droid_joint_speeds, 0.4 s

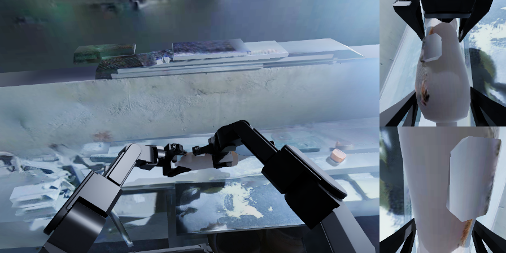R joints -60 21 51 -58 -16 64 54, 592 -158 123, 33 11 -94, 94 3 34, 69. L joints 56 -7 -43 43 -5 -59 8, 586 -43 126, 19 -85 -50, -94 -2 -33, 63. Camera 20 -23 782, 76 -5 -65, -10 -99 -4

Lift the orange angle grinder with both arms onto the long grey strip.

[0.04, -0.08, 0.09, 0.16, 0.28, -0.14, -0.30, 0.72, 0.08, 0.08, -0.24, -0.39, -0.26, 0.17, 0.53, 0.78]
